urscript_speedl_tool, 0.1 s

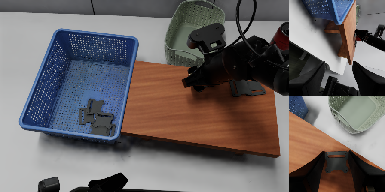R 139 560 363, -18 89 41, 91 0 41, 49. L -54 545 97, 63 44 64, 31 -90 32, 57. Camera 691, 0 88 48, 100 0 0

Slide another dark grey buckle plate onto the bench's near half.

speedl(in_tool([-0.069, -0.205, -0.033, -0.10, 0.00, 0.24]), a=5) # right
rq_move(143) # right
speedl(in_tool([0.000, 0.000, 0.000, 0.00, 0.00, 0.00]), a=5) # left
rq_move(107) # left
